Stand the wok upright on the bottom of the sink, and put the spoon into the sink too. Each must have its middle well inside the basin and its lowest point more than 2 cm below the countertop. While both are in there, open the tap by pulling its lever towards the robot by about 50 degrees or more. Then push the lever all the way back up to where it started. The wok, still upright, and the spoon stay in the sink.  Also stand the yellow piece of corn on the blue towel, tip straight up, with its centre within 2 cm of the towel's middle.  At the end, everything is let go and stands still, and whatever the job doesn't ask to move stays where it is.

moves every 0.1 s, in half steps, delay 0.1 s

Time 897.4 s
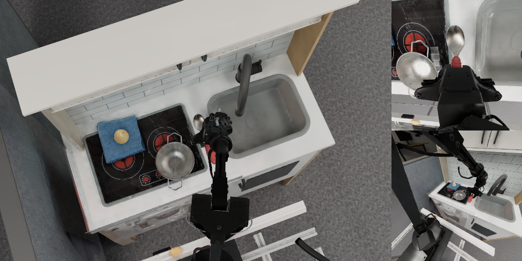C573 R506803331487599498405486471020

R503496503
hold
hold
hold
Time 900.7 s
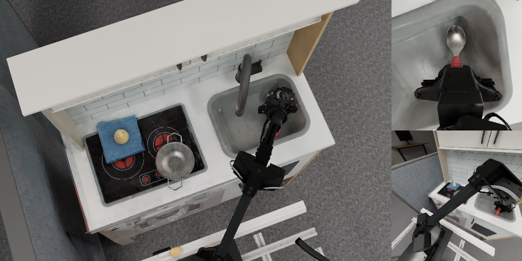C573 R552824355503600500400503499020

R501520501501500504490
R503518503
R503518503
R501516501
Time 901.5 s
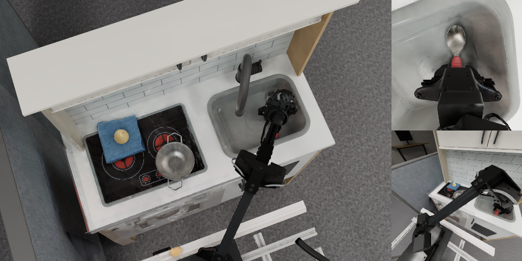C573 R553828355502600500400503499031

R500504500
R500504500
hold
hold
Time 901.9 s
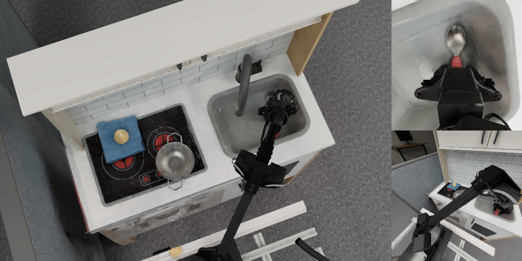C573 R553828355502600501400502499032

hold
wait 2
R497456491499498499500
R496410487499498496500
R490398460493490484500
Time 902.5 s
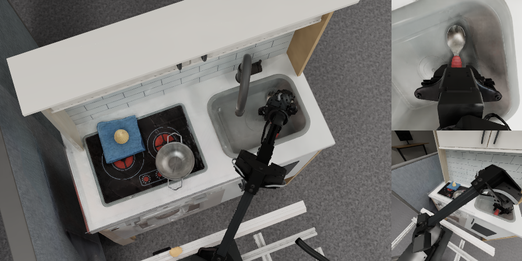C573 R553825355502600501400502499032

R485410432488482473500
R467426421484480474500
R451434428486482480500
R436450447494490497500
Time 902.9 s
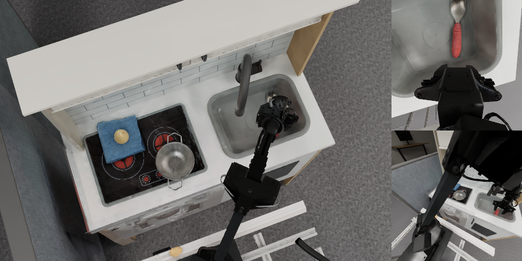C573 R550809341516598492402515490032

R432466460498498513500
R433476464499504520500
R454482475500502511500
R450486479500498511500
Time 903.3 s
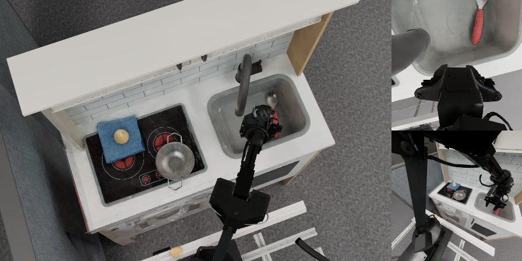C573 R538804334510599493401509489032

R433490476498498518500
R421490473499496520500
R445490480500496514500
R447494484501492513500
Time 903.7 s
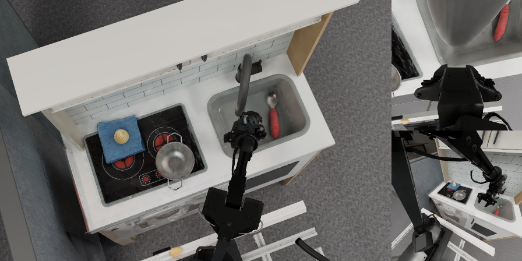C573 R527802330497600493401497489032

R433498484502492517500
R424498481502490520500
R445496489503492511500
R455498490503494509500
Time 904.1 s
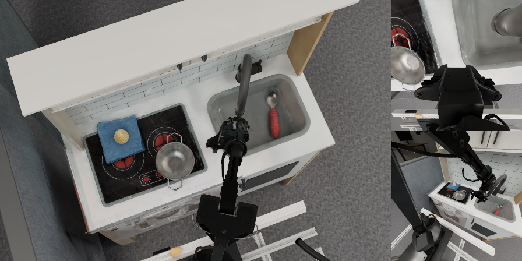C573 R515802327485599493402484485032

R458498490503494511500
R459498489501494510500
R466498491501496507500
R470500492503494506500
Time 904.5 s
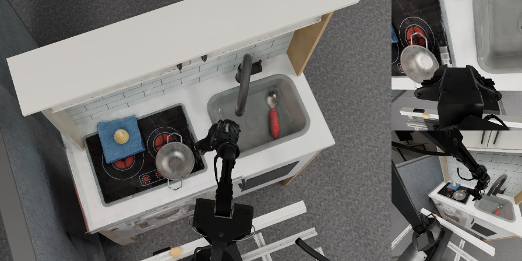C573 R507802326478597495404478483032

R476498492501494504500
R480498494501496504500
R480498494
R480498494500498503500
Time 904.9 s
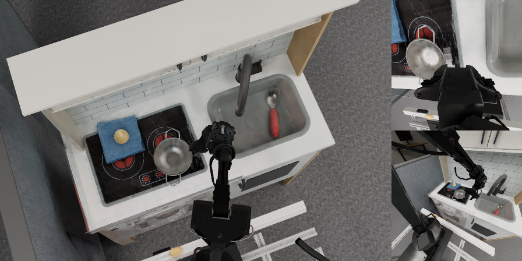C573 R503802325475597495405474480032

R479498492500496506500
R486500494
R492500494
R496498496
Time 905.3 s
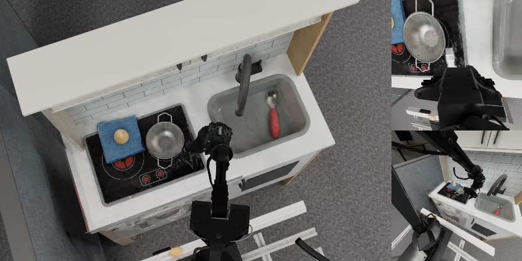C573 R501802325472596495406472480032

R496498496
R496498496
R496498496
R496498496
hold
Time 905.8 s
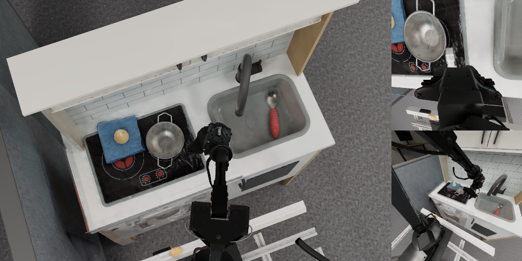C573 R501802324472596495406472479032

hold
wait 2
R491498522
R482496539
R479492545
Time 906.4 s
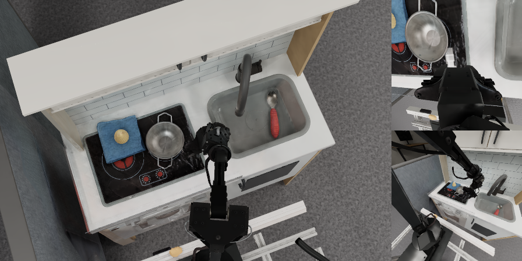C573 R499802326472596496406472479032

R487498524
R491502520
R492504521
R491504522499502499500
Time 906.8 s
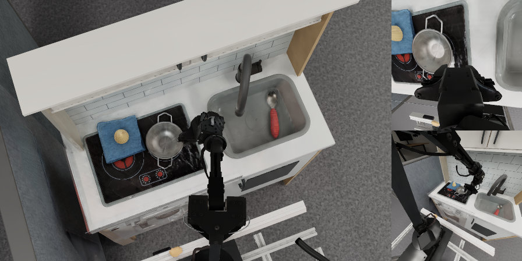C573 R497801332472596497406472478032

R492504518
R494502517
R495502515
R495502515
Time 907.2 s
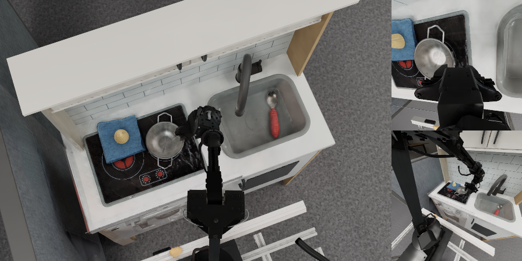C573 R495801335472596498406472480032

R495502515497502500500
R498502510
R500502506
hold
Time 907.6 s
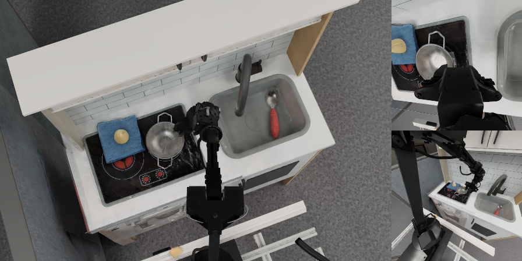C573 R494802337471596498406472481032

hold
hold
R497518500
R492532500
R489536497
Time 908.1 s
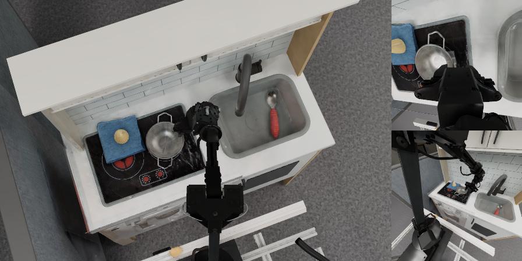C573 R494803337472596496406471481032

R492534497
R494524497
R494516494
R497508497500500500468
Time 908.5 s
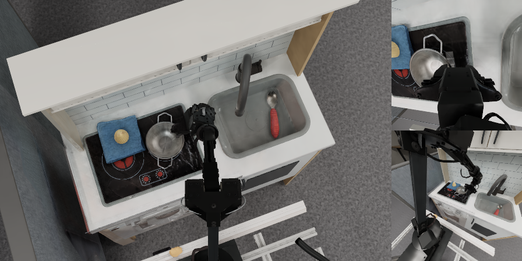C573 R492808338472596497406472481032

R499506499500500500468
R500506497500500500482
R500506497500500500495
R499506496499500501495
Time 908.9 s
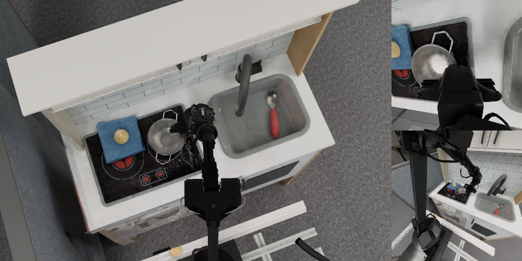C573 R492808338472596497406472480006

R500506497500500500495
R498470504
R497436508
R496450507
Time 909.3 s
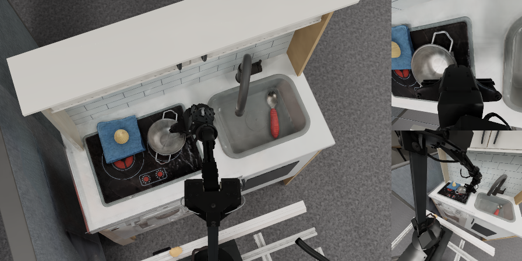C573 R491807337472596495406471481006

R498468513506500500495
R500486506
R501488504
R500488506
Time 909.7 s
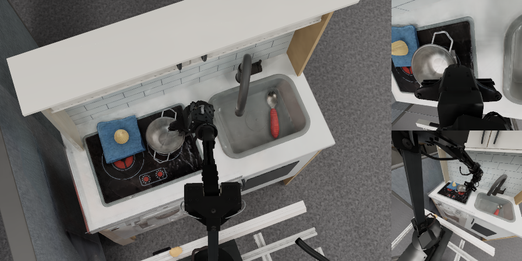C573 R491803338471596495406471482006

R500490506
R501492504
R501494501
R501496501
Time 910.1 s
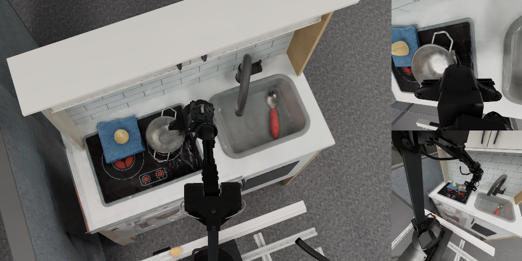C573 R491802338471596495406471481006

hold
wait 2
R530498494497498491495
R558498483493498484495
R573498481492500483495
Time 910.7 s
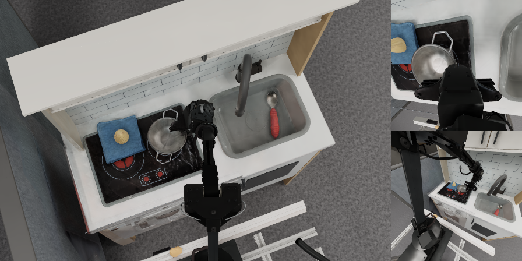C573 R493802337476597493406475479006

R554498487493502490495
R553502486493502490495
R566500479491500484495
R576500478489500483495
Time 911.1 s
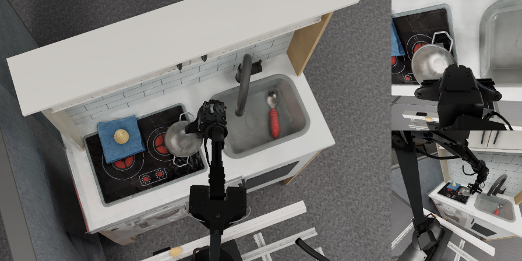C573 R504801335486598489404484479006

R551500484493502490495
R551502482493500490495
R564500478492498486495
R576500475489500483495
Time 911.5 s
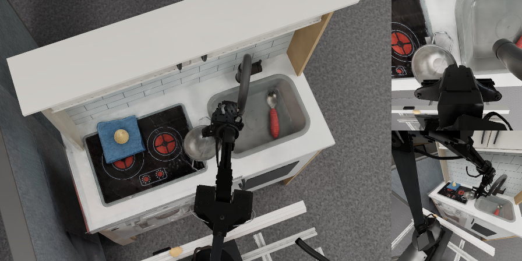C573 R516800332497599485403493479006

R551502482492502491495
R550504486493500490495
R565506485489498483495
R575506484486498483495
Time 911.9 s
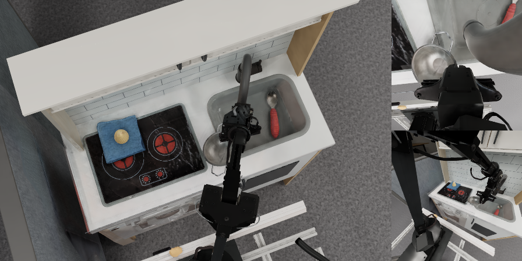C573 R528800329508598480402503478006

R550506491492500491495
R539516512494508508495
R546522534492512521495
R538522525494510517495
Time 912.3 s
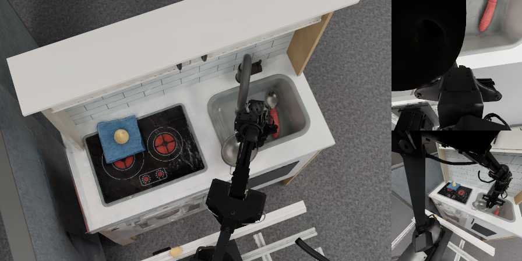C573 R538800330511596474402506479006

R532528531495514518495
R523530547495514527495
R523532547498512524495
R526536545497514525495
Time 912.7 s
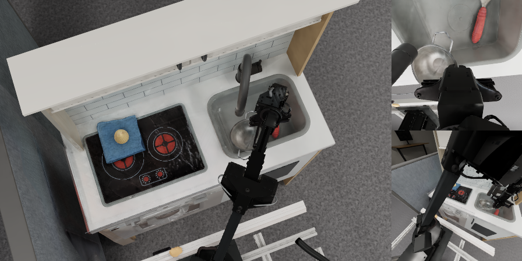C573 R544803339496596472401492487006

R527538552495516530495
R522536543497512523495
R504548527508508517495
R489554524518508516495
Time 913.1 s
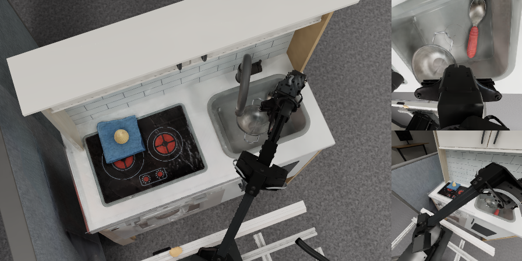C573 R548808348479594471403477496006

R477556516528506509495
R472550505530502505495
R472538491518502505495
R482528498514502503495
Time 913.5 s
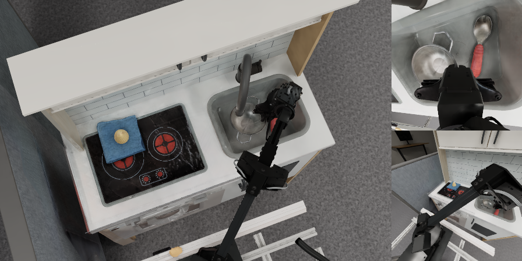C573 R544818351474596489404473494006

R487528498508500503495
R490530496506500503495
R493526496
R493524496503502503495
